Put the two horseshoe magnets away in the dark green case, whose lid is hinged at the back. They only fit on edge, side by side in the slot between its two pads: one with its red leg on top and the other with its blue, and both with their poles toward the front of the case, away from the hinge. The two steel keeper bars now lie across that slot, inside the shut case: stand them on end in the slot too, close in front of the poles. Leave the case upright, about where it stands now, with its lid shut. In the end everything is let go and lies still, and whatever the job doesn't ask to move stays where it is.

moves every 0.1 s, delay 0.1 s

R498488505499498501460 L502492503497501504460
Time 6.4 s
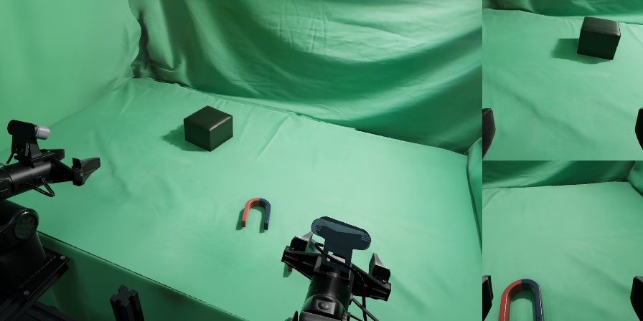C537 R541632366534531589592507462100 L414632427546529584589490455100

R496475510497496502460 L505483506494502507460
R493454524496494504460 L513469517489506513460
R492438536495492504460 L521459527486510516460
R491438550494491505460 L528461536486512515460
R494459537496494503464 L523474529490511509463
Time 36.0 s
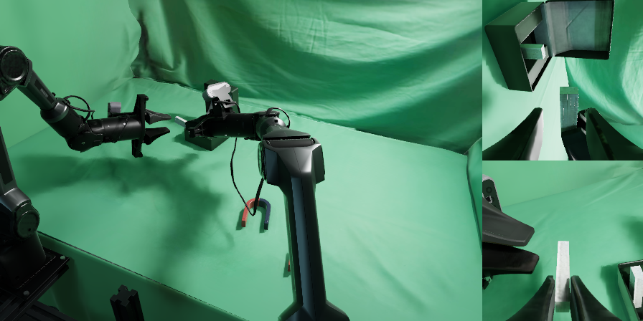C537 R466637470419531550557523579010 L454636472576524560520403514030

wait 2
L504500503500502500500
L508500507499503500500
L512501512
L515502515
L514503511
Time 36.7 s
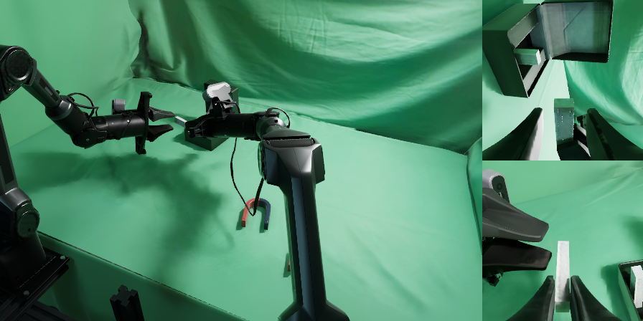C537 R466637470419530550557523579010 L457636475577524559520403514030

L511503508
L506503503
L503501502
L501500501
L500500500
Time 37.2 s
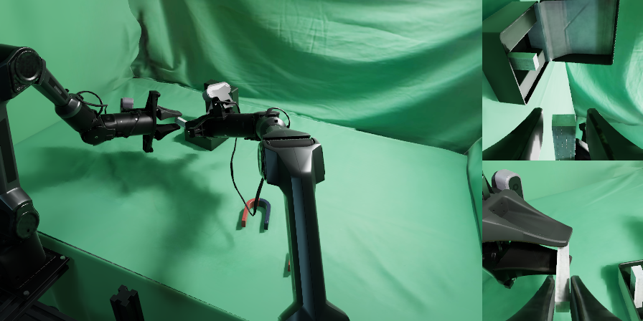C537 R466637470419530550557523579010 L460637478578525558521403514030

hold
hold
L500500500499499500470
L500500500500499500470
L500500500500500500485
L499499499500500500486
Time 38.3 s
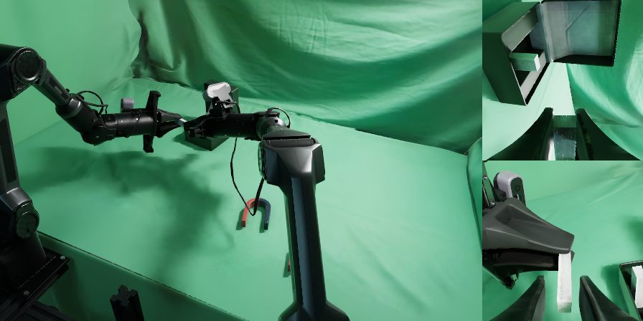C537 R466637470418530549557523579023 L460638478577526558521403515015

hold
R502502499
R504504497499500499500
R517502490497500498500 L501499500502500501490
R529500484494501497500 L502499500504500502490
R553498492486510491516 L506497505516500512490
R570496504479519487516 L512495508528501521490
R577499510475529485508 L516493511536501530490
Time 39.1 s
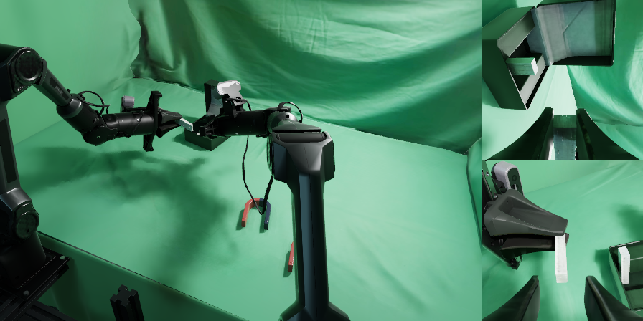C537 R476635467422538550561526575035 L461637478576525560528404505015

R578502513474535485500 L518490515540501534490
R557503511482528489500 L519491517540500537490
R536503508490519493500 L519491517539500539490
R518503505497509496500 L519494517537501541490
R509502504499505498500 L520495516536501543490
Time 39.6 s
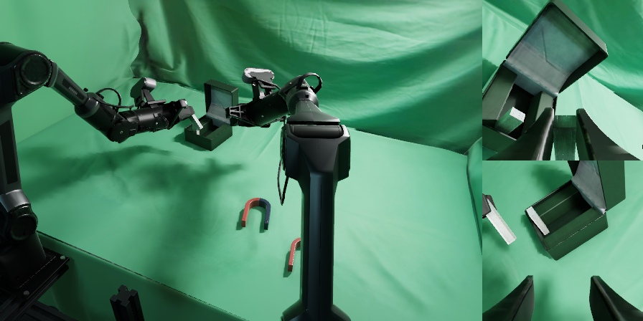C537 R498635470448564557585532542039 L468635483566524571567439458015

R506500503501503499500 L519498515531502541490
R505499503 L518501514527502540490
R505499503 L513502509517501527490
R505500503 L509501505509501516490
R504501502 L505500502503500505490
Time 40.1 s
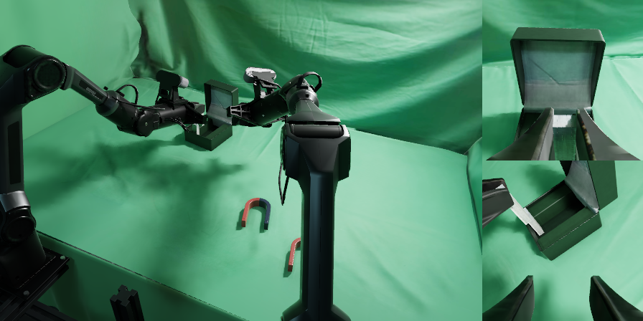C537 R499635471450564558586531540039 L474636489556527579582500442015

R503502501 L505499501
R502502500 L505498500
R502502500 L505498500
L504497500
L502499500
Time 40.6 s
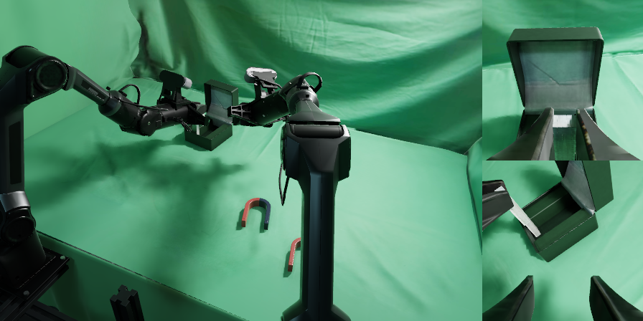C537 R500635471451564559587530539039 L475635489556527579581501442015

hold
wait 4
L499510499499500501490
L498520497497500503490
L497525497498500502490
L497525496
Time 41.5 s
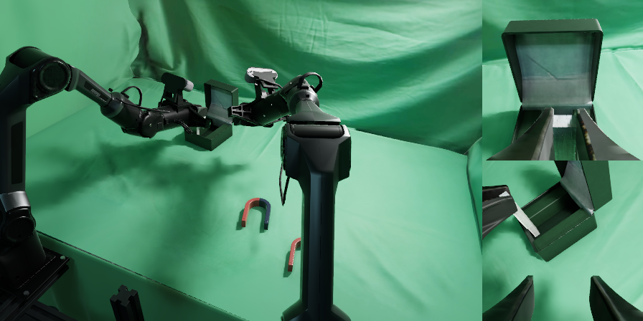C537 R500635471451564559587530539039 L475639489555529578581501442015

L498521497
L499517498501500499490
L500511498
L500507497502500498490
L500504497
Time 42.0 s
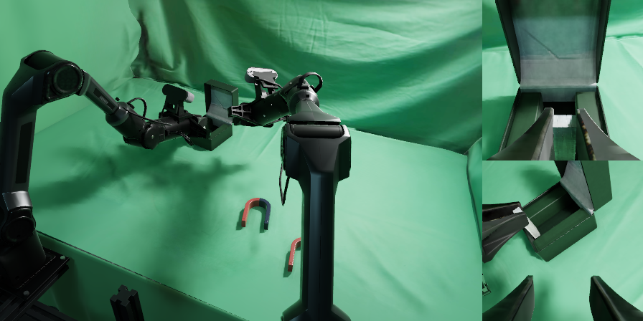C537 R500635471451564559587530539039 L475646489554529579582502443015

L499503497
L499503497
L498503497
L498503497
L499502497
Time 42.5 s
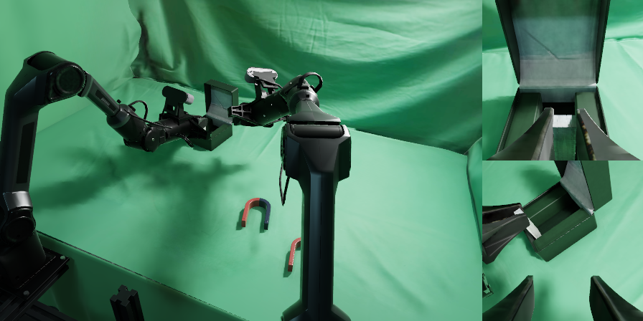C537 R500635471451564559587530539039 L475646489554528579582502443015

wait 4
L499499501
L499499502500499500490
L499501502
L499502501499498500490
L501505500499499500490
L503508499500501500490
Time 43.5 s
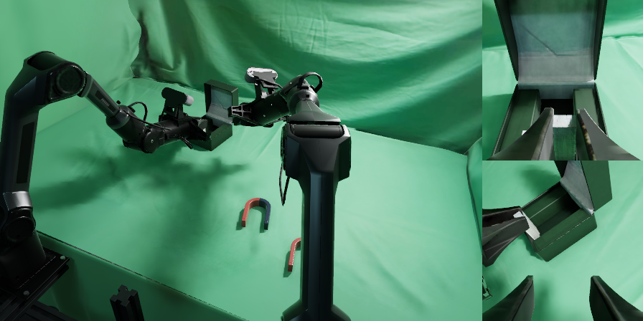C537 R500635471451564559587530539039 L475647488555528579582501443015

L502510499
L501510500
L501507500
L500505500
L500504501
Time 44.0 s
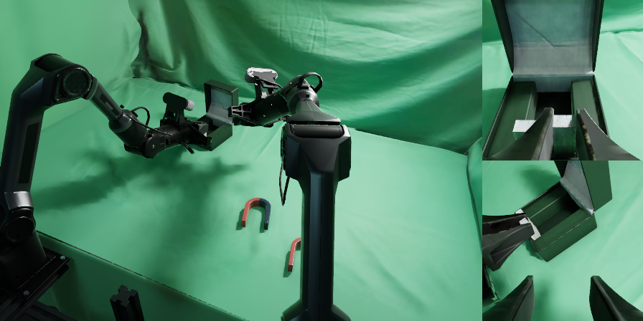C537 R500635471451564559587530539039 L475650488555528579582501442015

L500502500
hold
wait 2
L500501501500500501514
L500501501500500501505
hold
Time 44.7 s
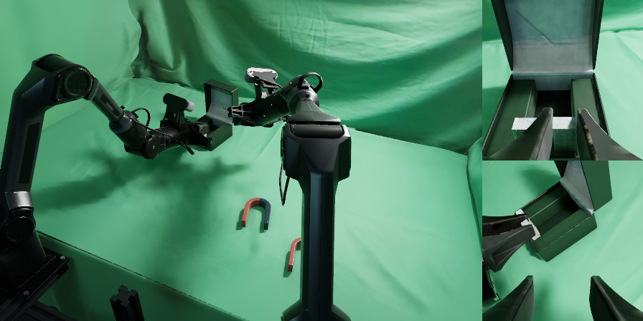C537 R500635471451564559587530539039 L475650488555528579582501442020

hold
hold
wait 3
R496507483492500499500 L501493501
R492513465485501497500 L502485502500500499500
R499518443476507495500 L502478502
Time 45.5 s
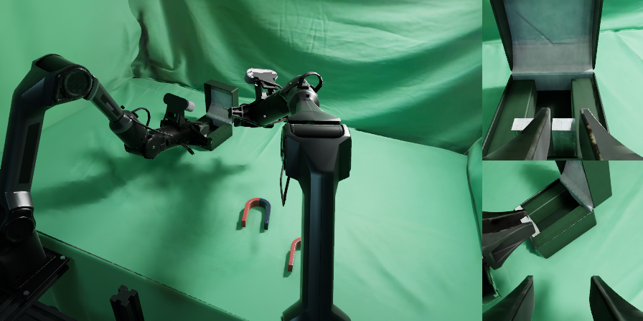C537 R501637467453569556588531537039 L476650488555529578581502442020

R507519429472512492500 L501472501
R514518422472516489500 L501470495495499498500
R519518421473519486500 L502470490489499498500
R521518421476520484500 L509470477476501497500
R522518421479520482500 L514470466467504496500
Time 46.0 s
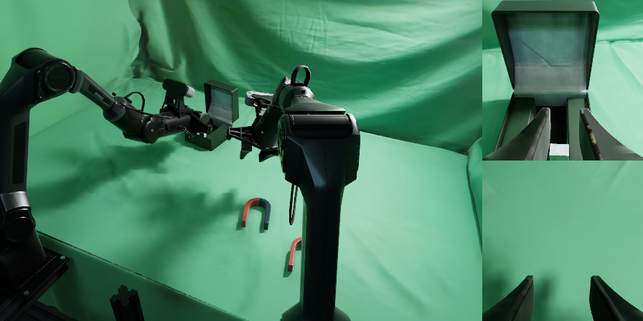C537 R506643437476591532597524506039 L477639486556535575582495442020

R521518429484518481500 L514471461460507495500
R521518437488517481500 L512472460456508495500
R516520460494511487500 L513476456454511496500
R510523480498507493500 L515480453454514497500
R504516494500503497500 L516480451455517498500
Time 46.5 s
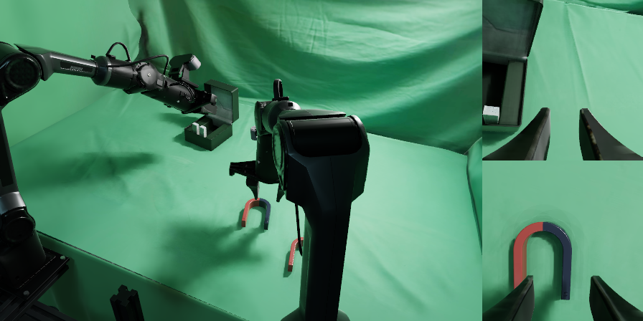C537 R514650414502598518599501484039 L483627471565566538574459447020

R500509500 L516479451457520499500
R498505500 L511486462468516500500
R498505500 L506492473478511500500
R498505499 L502497486488505500500
R498505499 L500498493494502499500
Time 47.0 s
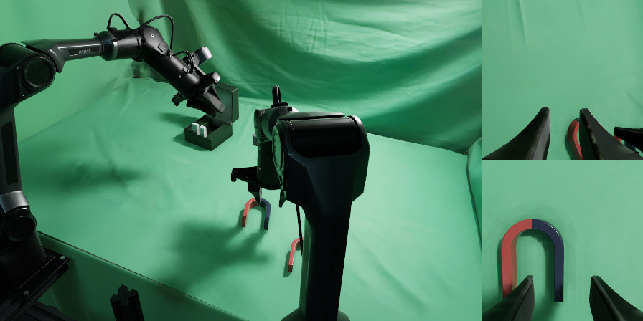C537 R514651414503598520599500483039 L488621459568573499565439454020

R499505499 L500498497497501499500
R500504499 L500498498
R500502500 L500499497
L500499497
L500499498
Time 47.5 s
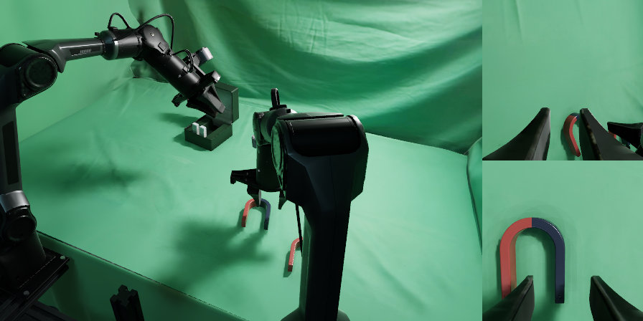C537 R514652414503598519599500483039 L488620458569573496564437455020

hold
hold
hold
hold
R498507501500500501493
R497514502500501501493
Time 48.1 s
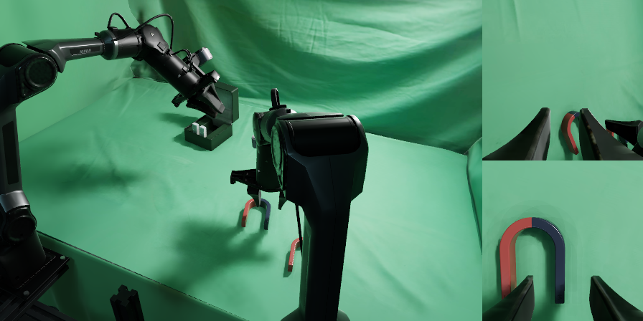C537 R514652414503598520599500484036 L488620458569572495563437455020

R498523503
R499528502
R500525501
R500520500
R500511500
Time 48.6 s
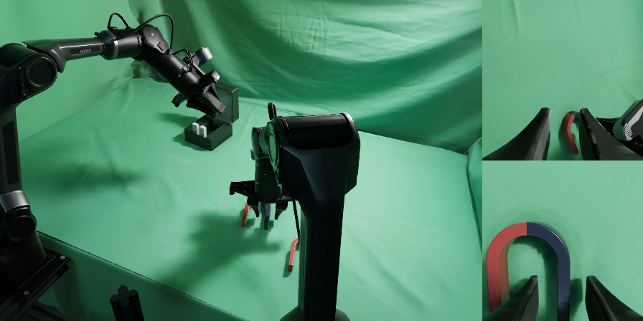C537 R513662415503598519599501483033 L488620458569572495563437455020

R500505500
R501502500
hold
hold
hold
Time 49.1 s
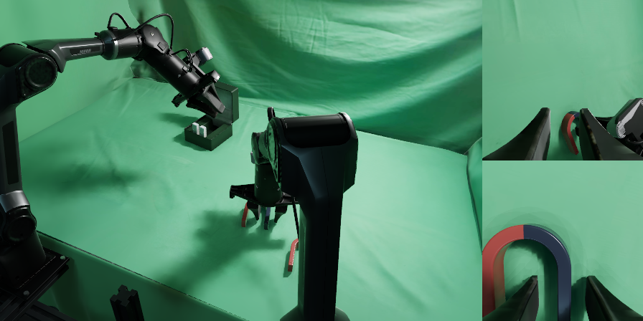C537 R513663415502598520598501483033 L488620458569572495563437455020

R501501499500500500467 L501499501500499500522
R500501499500500500467 L503499502501499499522
R500498499500500500483 L504499500501499499512
R501495499500501500492 L506500498
R503489500500502501491 L506500498
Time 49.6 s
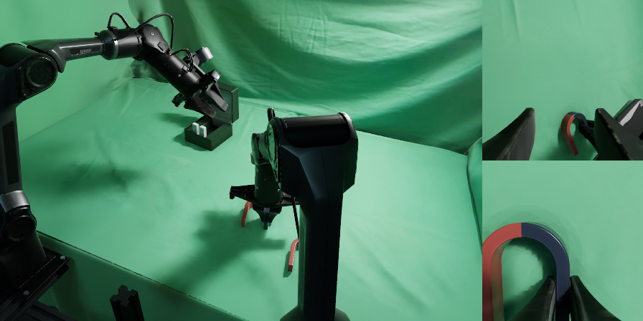C537 R513663415503598520598501483009 L488620458569572496563437455041

R505484501501503501491 L505501498
R502471505502504505491 L504501499
R498458512504506509491 L503502500
R489454535510514522491 L504502499
R482456554516521532491 L504502499
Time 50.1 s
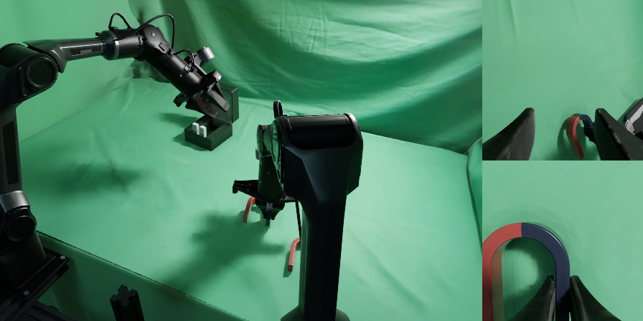C537 R514658415498598518597506477009 L489620458569572496563437455041

R477459565518525540491 L503504498500500500500
R475461569519526543491 L503505498499501501500
R473461570518525543491 L507510498
R473460570518525542491 L511514498499500501500
R480464555515519530491 L511512498
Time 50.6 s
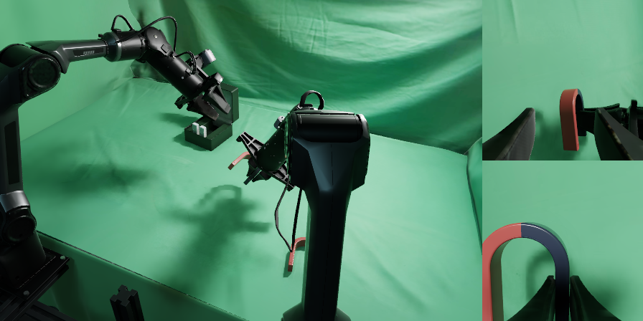C537 R505648438460582541567557452009 L490622457568573495563437455041

R487469539512513520491 L510509499
R495475523509507510491 L507504500
R497478514507503505491 L505501500
R498480510506501502491 L504500499
R498481509505500501491 L503500499
